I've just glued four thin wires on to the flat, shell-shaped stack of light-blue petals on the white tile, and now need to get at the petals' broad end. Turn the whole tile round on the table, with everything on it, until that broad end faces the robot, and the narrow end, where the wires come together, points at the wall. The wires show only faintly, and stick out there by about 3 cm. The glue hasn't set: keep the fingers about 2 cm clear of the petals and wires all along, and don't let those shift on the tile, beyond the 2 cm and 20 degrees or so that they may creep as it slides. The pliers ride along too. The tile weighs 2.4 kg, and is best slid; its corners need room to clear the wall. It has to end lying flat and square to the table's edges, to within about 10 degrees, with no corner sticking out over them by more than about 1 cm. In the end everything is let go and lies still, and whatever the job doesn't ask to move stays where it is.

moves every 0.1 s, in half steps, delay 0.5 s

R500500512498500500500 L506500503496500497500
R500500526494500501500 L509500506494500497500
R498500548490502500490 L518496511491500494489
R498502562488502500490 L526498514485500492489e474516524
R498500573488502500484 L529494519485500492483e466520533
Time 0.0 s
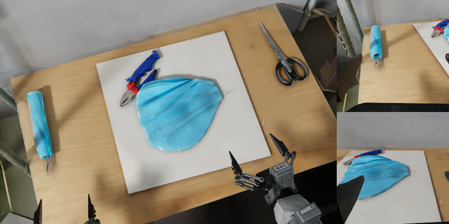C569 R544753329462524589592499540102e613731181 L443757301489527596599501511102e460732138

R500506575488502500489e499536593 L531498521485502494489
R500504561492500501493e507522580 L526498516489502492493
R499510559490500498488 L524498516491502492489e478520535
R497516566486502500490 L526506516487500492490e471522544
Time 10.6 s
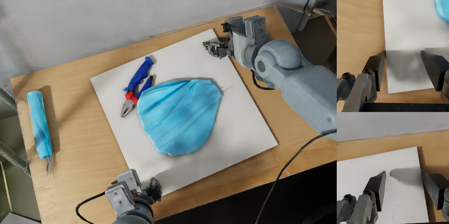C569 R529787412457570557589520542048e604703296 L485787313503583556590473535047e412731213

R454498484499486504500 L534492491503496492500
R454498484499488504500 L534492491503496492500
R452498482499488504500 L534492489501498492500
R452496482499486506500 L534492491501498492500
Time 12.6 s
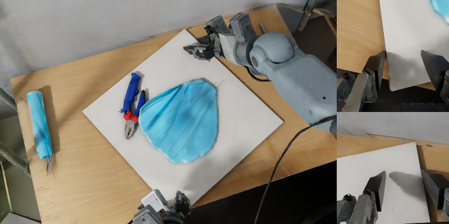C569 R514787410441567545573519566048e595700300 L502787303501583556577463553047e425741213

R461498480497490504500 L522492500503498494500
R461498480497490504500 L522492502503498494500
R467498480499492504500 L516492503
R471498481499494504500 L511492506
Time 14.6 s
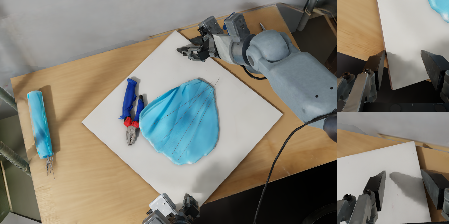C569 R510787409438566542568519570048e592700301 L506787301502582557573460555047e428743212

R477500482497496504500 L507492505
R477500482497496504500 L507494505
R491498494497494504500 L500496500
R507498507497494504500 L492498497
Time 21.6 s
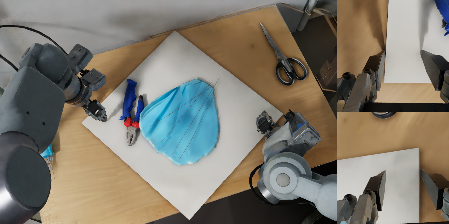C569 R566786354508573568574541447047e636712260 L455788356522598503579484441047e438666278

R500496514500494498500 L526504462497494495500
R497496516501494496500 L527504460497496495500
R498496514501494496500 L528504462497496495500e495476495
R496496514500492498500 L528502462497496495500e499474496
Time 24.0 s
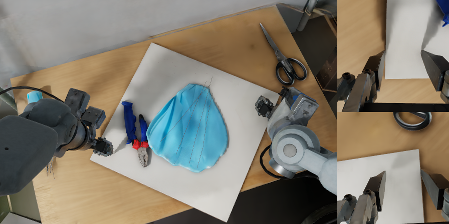C569 R566787367501576565589529466048e635710265 L459788332522597513592484465047e424645267

R476496510502494502500 L521500481501498494500
R474498510502492502500 L521500481501496496500e500492498
R474498510500492502500 L521500481e502492498
R477498504500494502500 L521500483
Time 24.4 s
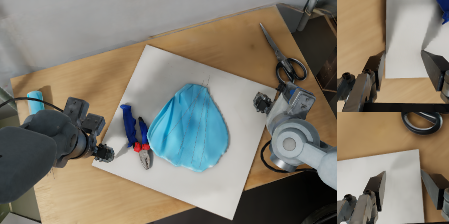C569 R564787370499576565592526470048e634710266 L460788329522596516594483469047e422644266

R480496501 L520502487
R482498499 L518502489
R482498499 L518502489
R482498499 L518502489
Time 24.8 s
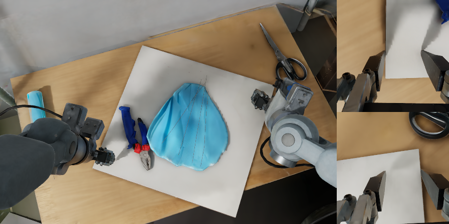C569 R563787372498576565593526473048e633711266 L460788328522596518594483471047e421643265

R482498497 L518500489
R482498497 L518500489
R482498497 L518502489
R482498497 L518502491
R482498497 L518502491
R477498504 L521502483499500496500
R474498510 L522502477
R471498514500494502500 L523500471499498496500
R470498511500490500500 L525500472501494494500
R470498511500488500500 L525500474501494494500
R470498511500488502500 L525500474501494496500
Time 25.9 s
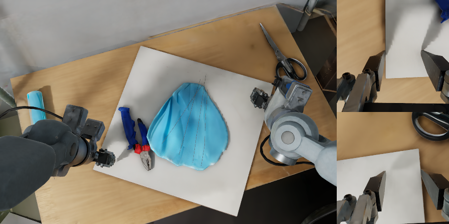C569 R563787373498576565593526473048e632711267 L461788328522596519594484471047e421642264

R468498513500490502500 L525500474503494496500
R468498513500490502500 L525500474503496494500
R468498513500490502500 L526500474501496494500
R468498511500490502500 L526500474501494494500
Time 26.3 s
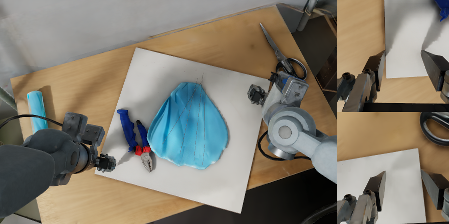C569 R561787376496576565594524477048e630712269 L461788325522595521595483475047e419642262

R466498511500488502500 L526500474501494496500
R466498511502488502500 L526500474501494496500
R466498511502490502500 L528500476501494494500e483508489
R466500511500490502500 L528500476501496494500e483510489
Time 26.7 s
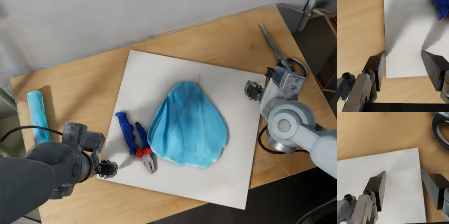C569 R558787379493577564596523482048e629712271 L463788322522594526597483480047e416641260

R466500511500488502500 L528500478503496494500
R466498511500488502500 L530500476503494494500
R464498508502488502500 L530500476501494494500
R464498510502488502500 L530500476501496494500
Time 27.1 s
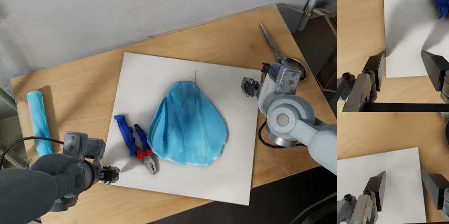C569 R556787382490576564597523488048e627712273 L464788319520593530598483486047e414642259

R464500508500490502500 L530498478503494494500
R462500508502490502500 L530500476503494494500
R462500508502488502500 L530500476501496494500
R463500506500488502500 L530500478501496496500
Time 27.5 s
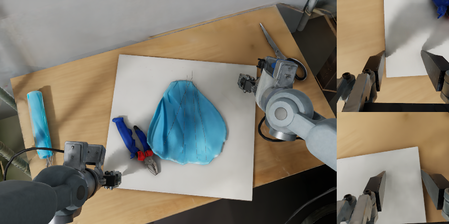C569 R553787385487576563597522494048e626711275 L465788317520592534598483491047e412643257

R461500506499488504500 L529498480503494496500
R461498506501488504500 L532498479503494494500
R461500506502488502500 L532500479503496494500
R461500506502488502500 L531500481503496494500
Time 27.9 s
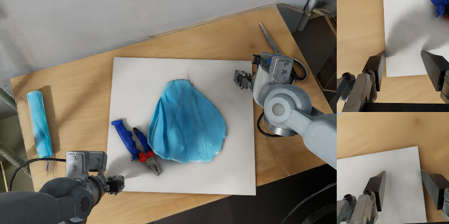C569 R551787388484576563598521499048e624711276 L466788315519591538598482495047e410644256

R459500506499488504500 L531498483501494494500
R459500504499488504500 L531498481501494494500
R459500504502490502500 L531498483503496494500
R459500504502490502500 L531498483503496494500
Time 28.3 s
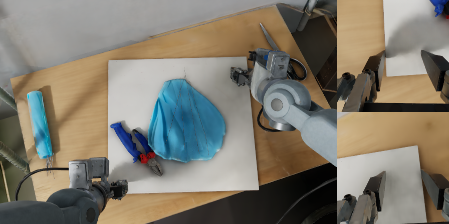C569 R548787391480575563598521505048e623711278 L468788313517589542598481501047e410645256

R457500503499488504500 L531498485503496496500
R457500503499488504500 L531498485503494496500
R457498503501488504500 L533498485503494494500e494522501
R457498501501488504500 L533498485503496494500e494522501
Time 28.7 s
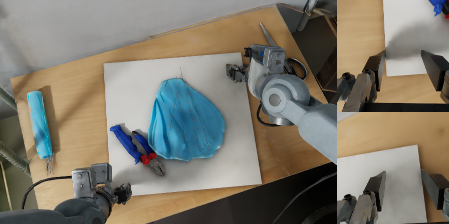C569 R545787393477574563597521510048e621711280 L470788311515588545598480506047e409647256

R457498501499488504500 L532496487503496494500
R455500501499488504500e487488518 L532496487505496497500
R455500501501488504500e487486520 L532496489505496497500
R457498501502488502500 L532496489503496494500
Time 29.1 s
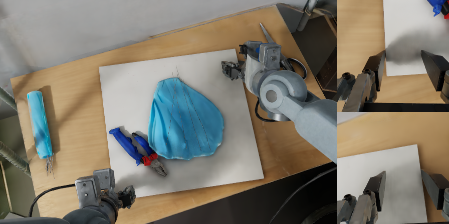C569 R541787396473574562596521517048e618710282 L472788309512586549597479513047e409650257

R464500496500490502500 L530496493
R464500494499492504500 L530496493503500496500
R464500496499490504500 L532496491503498496500e498526502
R466500495500490502500 L532496491e492526497
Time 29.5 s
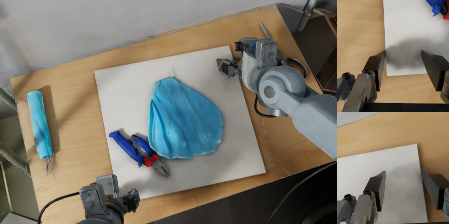C569 R538787398470573561595522522048e617709284 L474788307510585552596478517047e409653257

R466500495500490502500 L532494493503498494500
R464502496499490504500 L532494493503496494500
R466502495499492504500e492486513 L532494493
R471500491500494502500e496488512 L525496496e496518497
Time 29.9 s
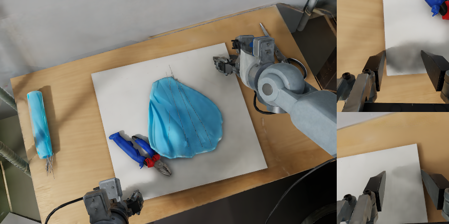C569 R536787400467572560594521526048e616708286 L476788306508584554595477521047e409656258

R476500488 L521496497e494516497
R478500488 L520496499
R478500488 L520496499
R478500488 L520494499
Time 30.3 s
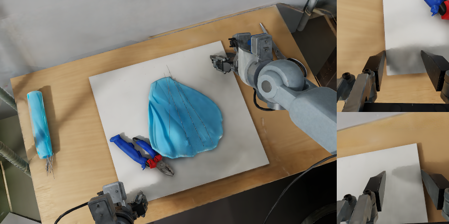C569 R534787401465572560593521529048e615707287 L478788305507583555594476524047e408659258

R478500488 L520494499
R478500488 L520496499
R478500488 L520496499
R490500496 L506496499
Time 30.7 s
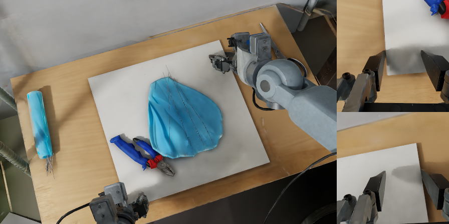C569 R534787401465572560593521529048e615706288 L478788305507583555594476524047e407660257

R505498505 L492498499
R510488504 L490488498
R512478500 L488480496e474500472
R511462492500500500513 L497464493500500500513e473496467
R507450483500500500513 L503454492500500500513
R507436471502500500523 L509438491502502498523
R507430459502498500517e550460482 L506432489500500498516
R510430449502498502524e554456476 L505430485500500500524e473474455
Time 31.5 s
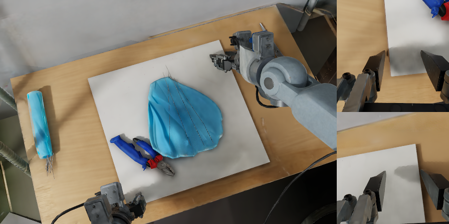C569 R535784401463572558592522531049e617704287 L476785305509583555594475523048e404658253

R511430445502498500517 L506428485502502500517e473480453
R509440447500498500524 L508440485500502498524
R503446454502496500517 L506450487500500498517
R503462466502498500510 L503464492500500500510
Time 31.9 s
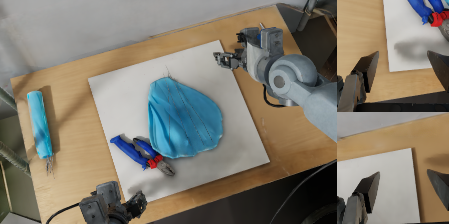C569 R539772394463572559593523530075e625699284 L475773303509583555594475523073e399654246

R504476476 L505476493
R500488488 L503486496
R501496494e504488501 L502494498
Re502488502
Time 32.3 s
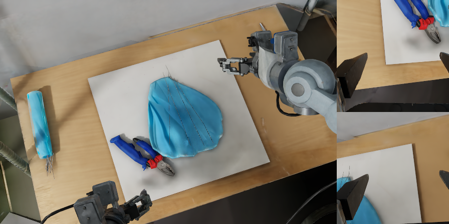C569 R541761385463572559592523531100e633693279 L476762300509583555594475523099e396649239

hold
hold
hold
hold
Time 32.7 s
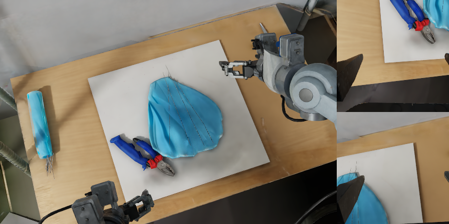C569 R541759383462572559592523531101e635691277 L476760299509583555594475523100e395647237

hold
hold
hold
hold
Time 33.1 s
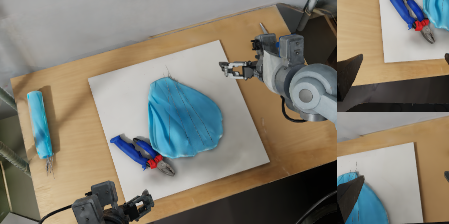C569 R542759383463572559592523531101e635690278 L476760299509583555594475523100e395647237

hold
hold
hold
hold
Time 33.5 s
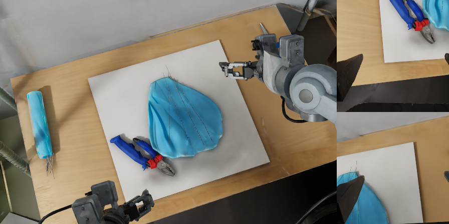C569 R542759383463572559592523531101e635690278 L476760299509583555594475523100e395647237

hold
hold
hold
hold
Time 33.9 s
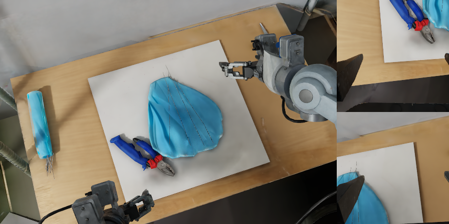C569 R542759383463572559592523531101e635690278 L476760299509583555594475523100e395647237

done
